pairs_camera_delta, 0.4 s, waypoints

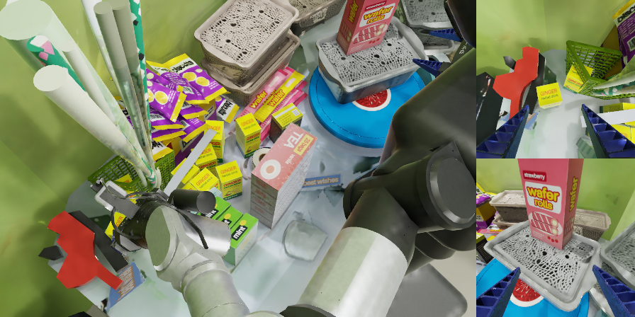R 477 -287 1067, -79 -35 50, 55 -76 34, 103. L -233 121 876, -58 -2 81, 53 -77 36, 75. Camera 1014, 0 -45 -89

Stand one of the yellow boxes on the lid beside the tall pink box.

L: position x=-46 y=+20 z=+66 rotation rx=-1.1 ry=-5.6 rz=-11.1 grip=-4
